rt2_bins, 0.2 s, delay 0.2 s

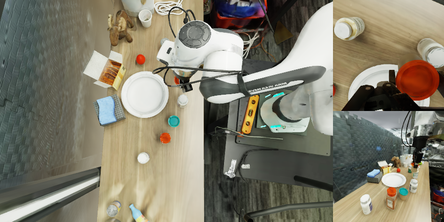R 474 -4 170, 4 -1 -100, -48 88 -3, 51. Camera 473 254 932, 4 -17 -99, -98 -18 -1

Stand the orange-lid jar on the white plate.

0 147 133 119 128 128 128 221
